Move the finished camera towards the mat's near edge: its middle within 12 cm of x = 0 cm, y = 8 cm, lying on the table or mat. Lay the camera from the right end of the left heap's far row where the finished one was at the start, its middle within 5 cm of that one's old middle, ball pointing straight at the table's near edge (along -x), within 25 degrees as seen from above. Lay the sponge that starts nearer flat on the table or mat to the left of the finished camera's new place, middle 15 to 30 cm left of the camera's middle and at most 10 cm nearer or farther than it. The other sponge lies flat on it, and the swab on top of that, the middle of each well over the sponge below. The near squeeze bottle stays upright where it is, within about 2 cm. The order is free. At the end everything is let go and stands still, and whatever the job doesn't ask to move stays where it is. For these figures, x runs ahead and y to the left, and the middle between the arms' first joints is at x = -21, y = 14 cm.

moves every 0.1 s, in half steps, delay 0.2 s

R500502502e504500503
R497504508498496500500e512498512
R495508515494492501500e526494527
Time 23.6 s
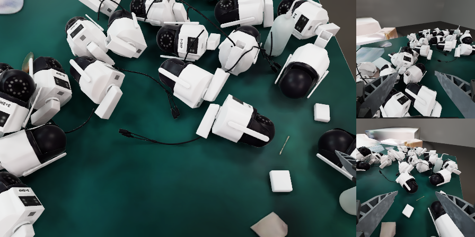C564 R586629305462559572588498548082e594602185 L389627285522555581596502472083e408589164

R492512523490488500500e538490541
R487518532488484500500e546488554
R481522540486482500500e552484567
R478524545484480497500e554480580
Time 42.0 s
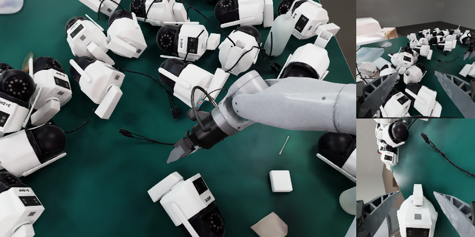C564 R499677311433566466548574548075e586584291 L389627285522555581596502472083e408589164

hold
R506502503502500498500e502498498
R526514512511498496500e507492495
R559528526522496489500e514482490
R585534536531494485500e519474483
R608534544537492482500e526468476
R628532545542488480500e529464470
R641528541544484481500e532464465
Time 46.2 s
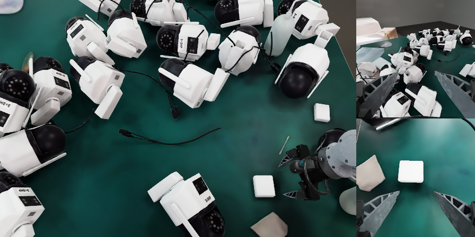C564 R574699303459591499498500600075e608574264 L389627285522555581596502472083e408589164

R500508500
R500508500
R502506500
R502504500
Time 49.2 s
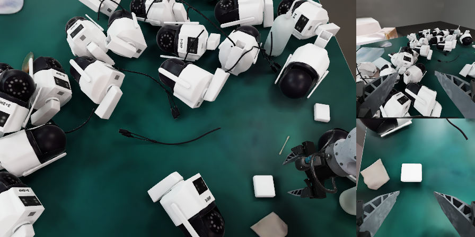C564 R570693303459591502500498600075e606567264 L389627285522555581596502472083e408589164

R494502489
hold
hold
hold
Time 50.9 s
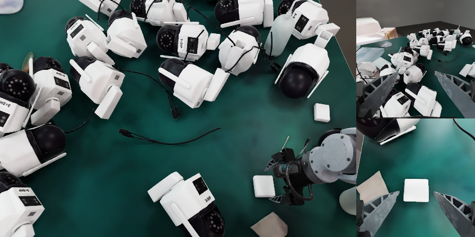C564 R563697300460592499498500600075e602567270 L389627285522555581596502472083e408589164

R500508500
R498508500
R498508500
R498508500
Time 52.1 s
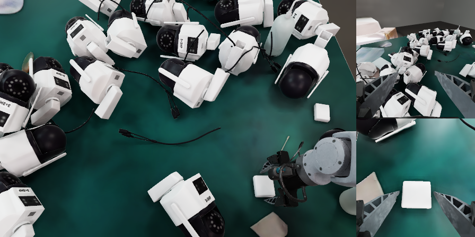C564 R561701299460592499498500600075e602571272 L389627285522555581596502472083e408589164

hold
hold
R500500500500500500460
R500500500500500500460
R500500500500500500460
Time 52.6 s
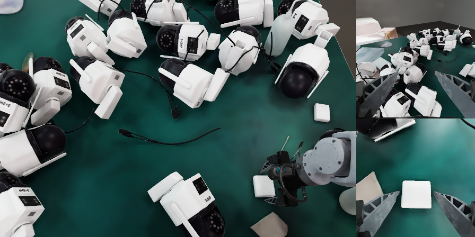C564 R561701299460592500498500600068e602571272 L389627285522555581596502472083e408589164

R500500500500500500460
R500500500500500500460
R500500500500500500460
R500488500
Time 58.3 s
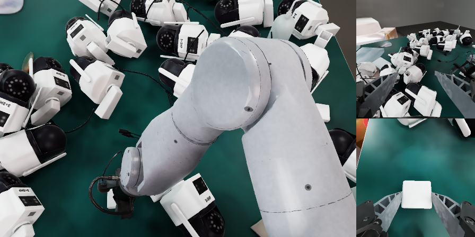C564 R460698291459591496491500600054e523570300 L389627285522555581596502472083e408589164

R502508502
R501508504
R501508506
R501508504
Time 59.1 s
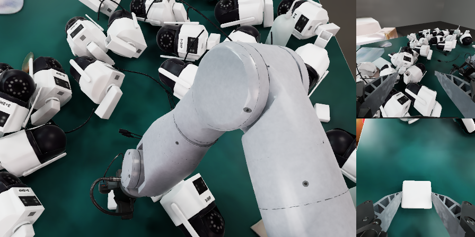C564 R460701291459591496491500600055e524573301 L389627285522555581596502472083e408589164

hold
hold
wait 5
R500498500500500500524
R500498500500500500523
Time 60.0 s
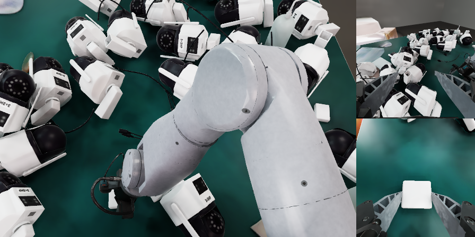C564 R460701292459591497491500600055e524574301 L389627285522555581596502472083e408589164

R500486500500500500519
R500476498
R500470500
R500468502
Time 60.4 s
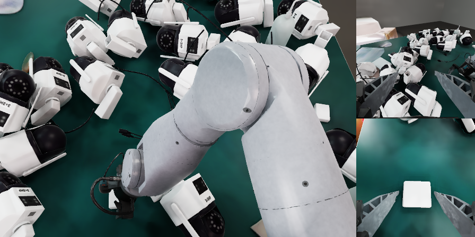C564 R460700291459591497491500600077e524573301 L389627285522555581596502472083e408589164

R500468502
R502476502
R502488502
R502496500
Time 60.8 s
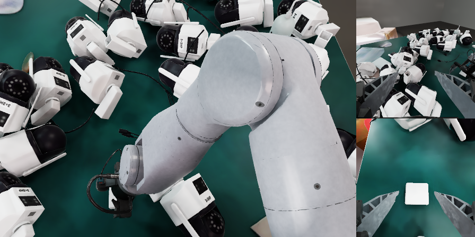C564 R460694291459591497491500600077e525568300 L389627285522555581596502472083e408589164

hold
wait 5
R513502522500508498500e508500501
R547510583499528494500e529498507
R603518661500556490500e561498512
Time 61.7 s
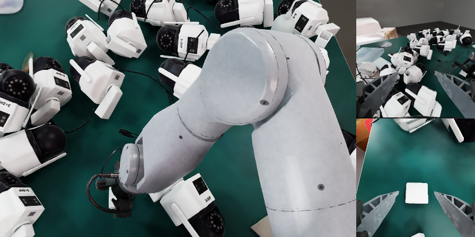C564 R461693292460591497493500600077e528567301 L389627285522555581596502472083e408589164

R671518720500582488500e593500513
R740516740500602490500e618502509
R664508648501564494500e579502503
R703504632501568496500e586504496
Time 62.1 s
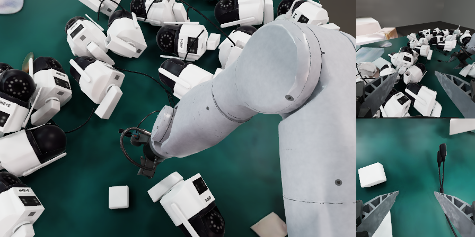C564 R492697331470594514546501589077e542567302 L389627285522555581596502472083e408589164

R795500643500598500500e616508486
R738500606505570495500e589506486
R743496564504568499500e586510480
R808490548506590503500e603514466
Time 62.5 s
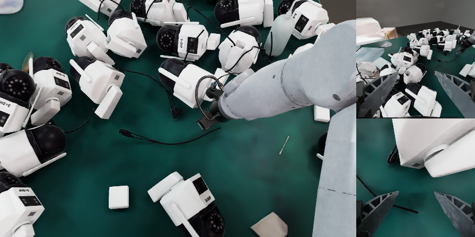C564 R532697353481595526581500559077e559568301 L389627285522555581596502472083e408589164

R745494528507562497500e578512472
R712490494506552499500e568512469
R732484481510562504500e573514463
R747486461509560497500e574516459
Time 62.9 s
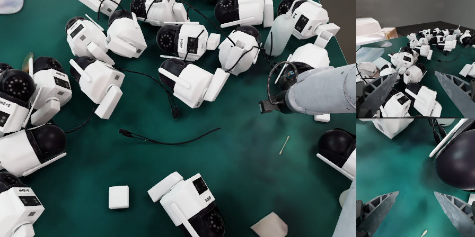C564 R579696361495593535599500515077e575570296 L389627285522555581596502472083e408589164

R646492465506536499500e545510473
R557496485502514498500e518504489
R512498500
R501498504
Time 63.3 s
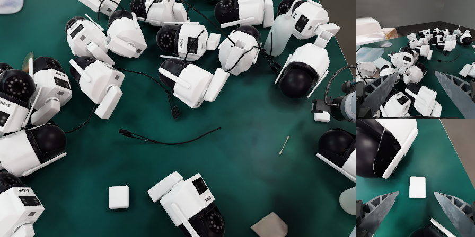C564 R616693355507592539598500482077e585572290 L389627285522555581596502472083e408589164

hold
hold
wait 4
R500506502500500500484
R497514504500500500484
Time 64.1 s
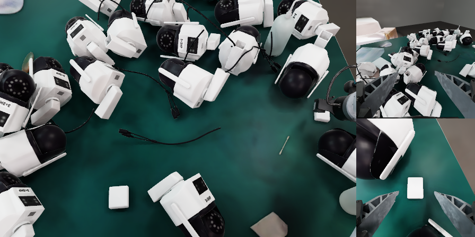C564 R617693356508591540598500482077e586573290 L389627285522555581596502472083e408589164

R497516504500500500491
R497514504
R497510506
R499510506
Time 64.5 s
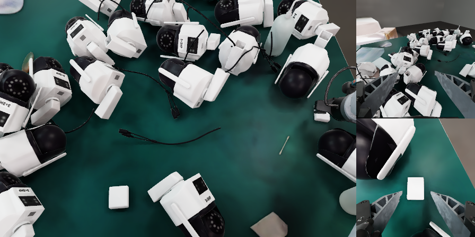C564 R616695356508591540598500482062e586575290 L389627285522555581596502472083e408589164

R499510506
R499510504
R497510504
R497508504
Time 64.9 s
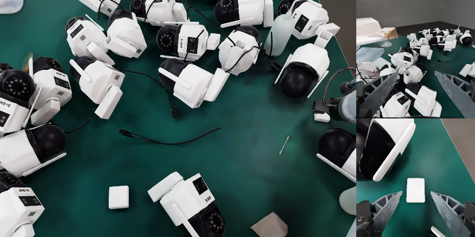C564 R617697357508591540598499482062e585577291 L389627285522555581596502472083e408589164

R497508504e509510495
R499506504e509510495
R502506500
R502508500
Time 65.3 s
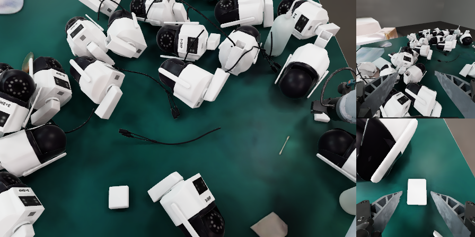C564 R616699358508591540598499482062e586579291 L389627285522555581596502472083e408589164

R502508502
R500508502
R498508502
R497506504
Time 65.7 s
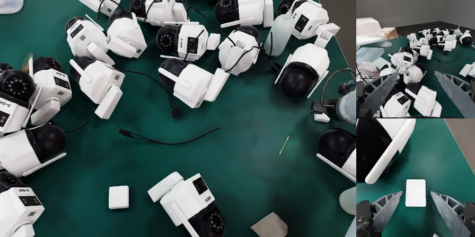C564 R617700358508591540598499482062e586580291 L389627285522555581596502472083e408589164

R497506504
R497506504
R498504502
hold
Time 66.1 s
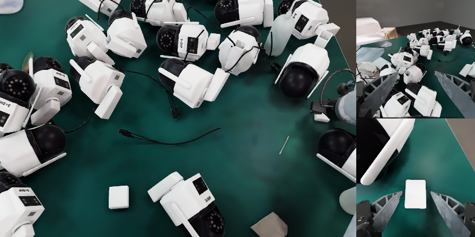C564 R617701359508591540598499482062e586582291 L389627285522555581596502472083e408589164

hold
hold
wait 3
R500500500500500500460
R500500500500500500460
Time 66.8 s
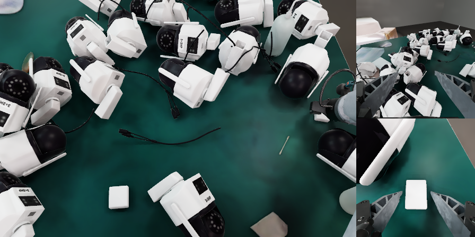C564 R617702359508591540598499482062e586582292 L389627285522555581596502472083e408589164

R500500500500500500460
R500500500500500500466
R500500500500500500466
R500500500500500500466
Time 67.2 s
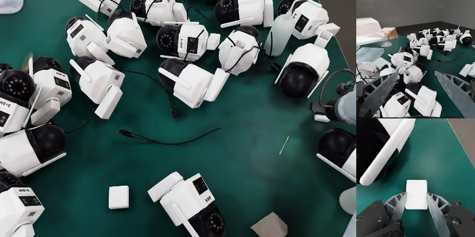C564 R617702359508591540598499482035e586582292 L389627285522555581596502472083e408589164

R499490496
R498478489
R500470490
R502468490
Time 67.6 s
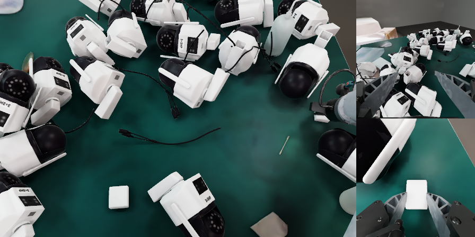C564 R616700358507592539598500482035e586580291 L389627285522555581596502472083e408589164

R502470490
R503474492
R502476490
R502474488
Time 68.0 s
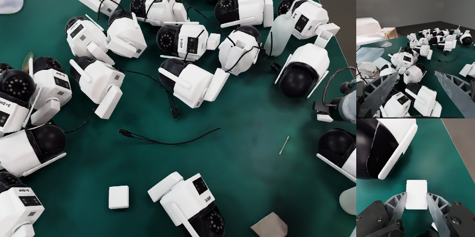C564 R615695356507592540598500482035e587574290 L389627285522555581596502472083e408589164

R502470488
R502468490
R500470490
R499476492
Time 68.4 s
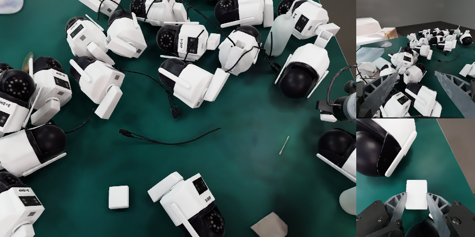C564 R615690354507592539598500482035e587569288 L389627285522555581596502472083e408589164

R501476492
R502472490
R500470490
R497470491
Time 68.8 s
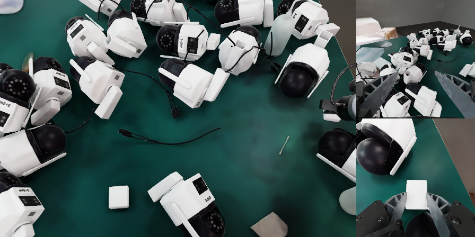C564 R615686351507592539598500482035e588564285 L389627285522555581596502472083e408589164

R499470492
R499474492
R501486496
R500496498
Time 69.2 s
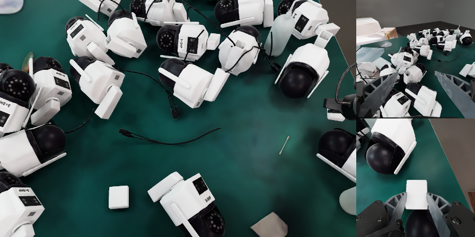C564 R615679349508591540598500482035e588559283 L389627285522555581596502472083e408589164

hold
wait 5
R487500504500496500490e497500504
R451504516496486497490e484498512
R396510530495472495490e468498525
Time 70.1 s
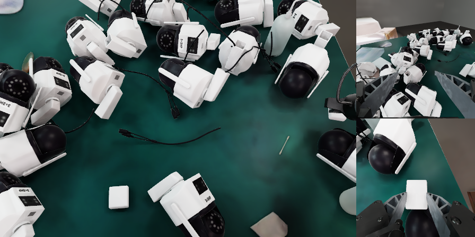C564 R614679349508591540598500482035e587557283 L389627285522555581596502472083e408589164

R339518532493458495490e449498538
R289528524489444494490e432500546
R249534508489434492490e419504552
R218540476489426494490e406510552
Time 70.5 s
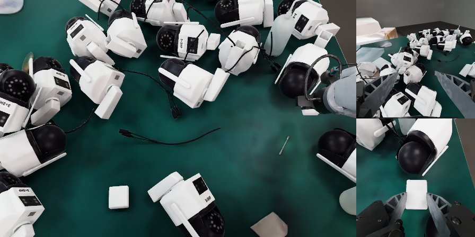C564 R585682355501593537599494511035e578557289 L389627285522555581596502472083e408589164

R198544437490420496490e399516548
R193542397492416499490e394524543
R314526423494450501490e435518524
R324522400495450503490e434520520
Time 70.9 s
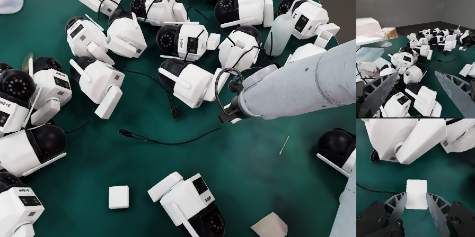C564 R534688348489595530583491555035e562559297 L389627285522555581596502472083e408589164

R284516359497434506490e418528519
R333510382495452507490e439520514
R364504378497458508490e444522509
R344494353498448512490e434526507
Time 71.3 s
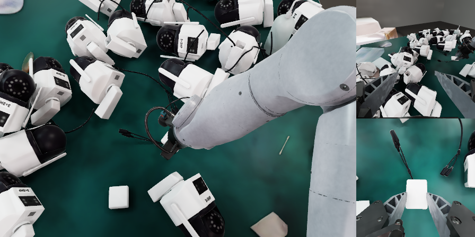C564 R494692327476595521555495584035e547563301 L389627285522555581596502472083e408589164

R333486321493444515490e428528505
R385486360496460513490e447522501
R435490412496476510490e468514499
R476496464499490504490e486506500
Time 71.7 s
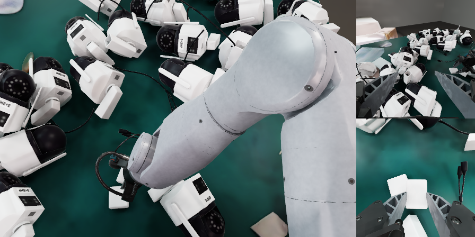C564 R466690300463592511525498597035e536567302 L389627285522555581596502472083e408589164

R495498491
hold
hold
hold
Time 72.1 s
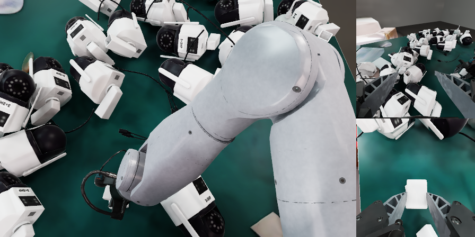C564 R460689292460591507517500598035e533568302 L389627285522555581596502472083e408589164

hold
R498506500
R498512500
R500514500
R502514500
R502514500
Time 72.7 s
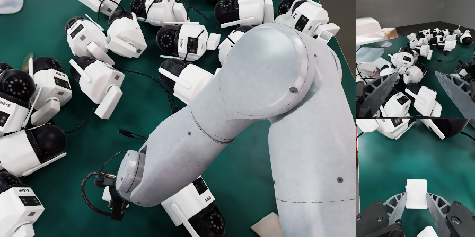C564 R460690292460591507517500599035e532569302 L389627285522555581596502472083e408589164

R502512500
R502510500
R500510500
R500510500
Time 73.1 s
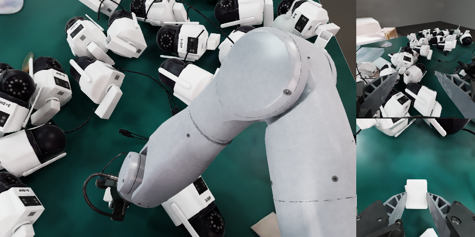C564 R460692292460591507517500599035e532571303 L389627285522555581596502472083e408589164

R502508500
R502508502
R502508502
R500508500
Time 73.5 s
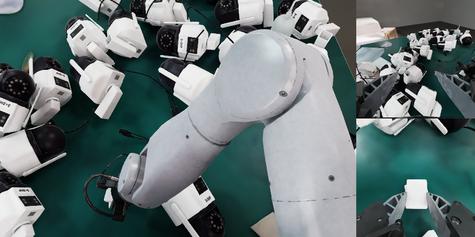C564 R460693292460591507517500599035e531572303 L389627285522555581596502472083e408589164

R500510500
R500510500
R502508500
R502508500
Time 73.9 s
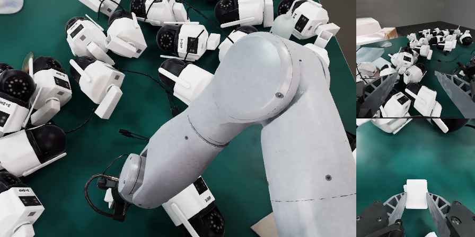C564 R460695292460591507517500599035e531573303 L389627285522555581596502472083e408589164

R502506500
R500504500
hold
hold
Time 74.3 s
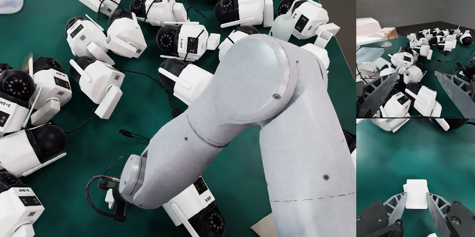C564 R460696292460591507517500599035e531574303 L389627285522555581596502472083e408589164

hold
R502502500500500498527
R502500500500500498527
R500488500500500500522
R500476500500500500505
R500468500
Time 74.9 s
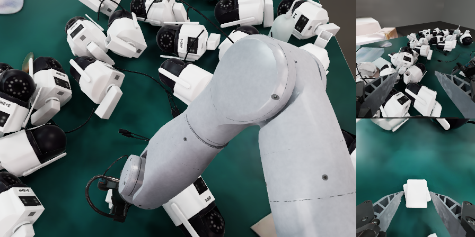C564 R460696292460591507517500599060e531573303 L389627285522555581596502472083e408589164

R500468502
R502478502
R502478500
R502474498
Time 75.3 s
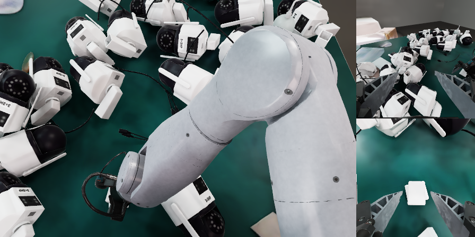C564 R460691292460591508517499599061e532570302 L389627285522555581596502472083e408589164

R500468500
R500468502
R500478502
R500490500
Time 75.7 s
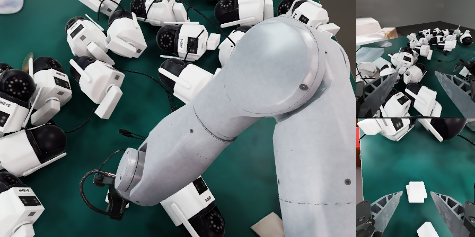C564 R460686292460591507517499599061e533566302 L389627285522555581596502472083e408589164

hold
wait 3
R508500513500506500500e508498501
R530500550500522500500e528494501
R567500600502544500500e555490501
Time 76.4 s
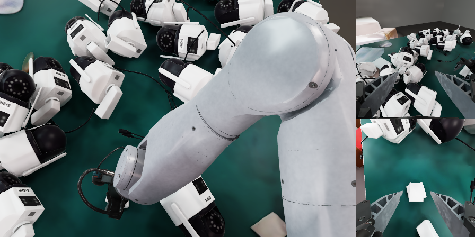C564 R460684292460591508518500598061e535564301 L389627285522555581596502472083e408589164

R608498643504564499500e581486499
R651496667504580499500e603486492
R691496669504594501500e618488483
R728498653504604503500e626492470
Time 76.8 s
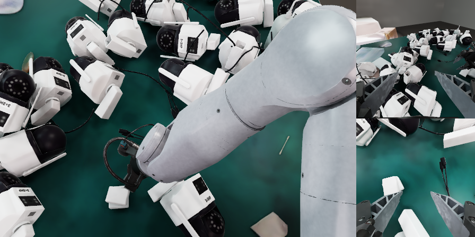C564 R481684317468592524557499582061e550562300 L389627285522555581596502472083e408589164

R757504617502608502500e630498458
R770512574500608502500e628506448
R763520529498604502500e621514441
R742528485493598503500e608518437
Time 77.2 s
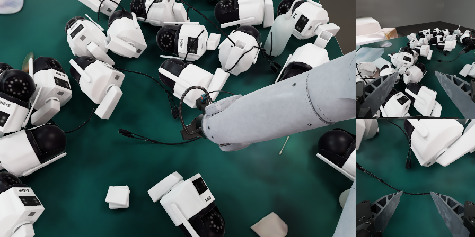C564 R530685341492591540598499520061e573562293 L389627285522555581596502472083e408589164

R706534453491588503500e592522436
R664534442493572503500e572524443
R615528444493554503500e552520454
R567518460496532501500e531512473
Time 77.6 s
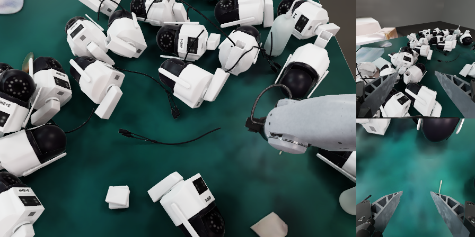C564 R569691335513593534593500464061e590565283 L389627285522555581596502472083e408589164

R527506486500512500500e512506488
R507500497
hold
hold
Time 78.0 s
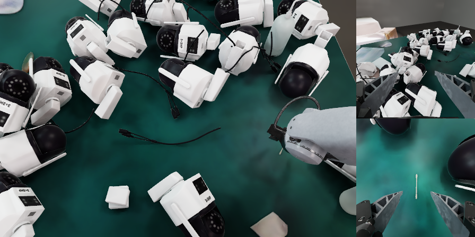C564 R581694329518594529585500447061e596567278 L389627285522555581596502472083e408589164

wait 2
R504508503500500500460
R503514505500500500460
R503516505500500500473
R503516505500500500492e513526494
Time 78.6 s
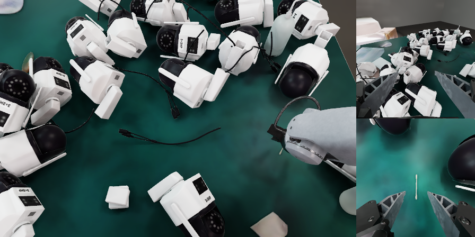C564 R581695329518594529585500447028e597568278 L389627285522555581596502472083e408589164

R503514505e518528491
R502516500
R502512500
R502510502
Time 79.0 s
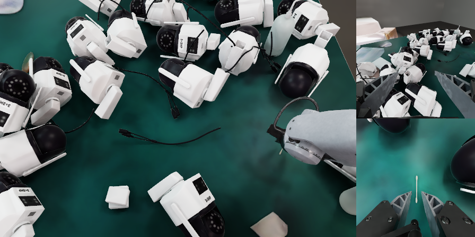C564 R582698330518594529585500447020e598572278 L389627285522555581596502472083e408589164

R499510504e509518495
R500508502e509520493
R502510498
R502510500
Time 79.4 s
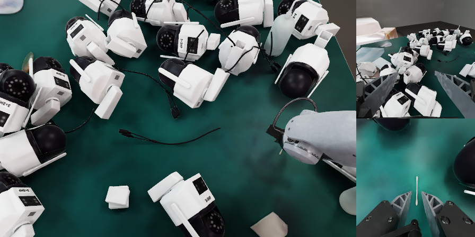C564 R582699331518594529585500447020e599574278 L389627285522555581596502472083e408589164

R500508502
R500506502
R499506504
R499508504e505514497
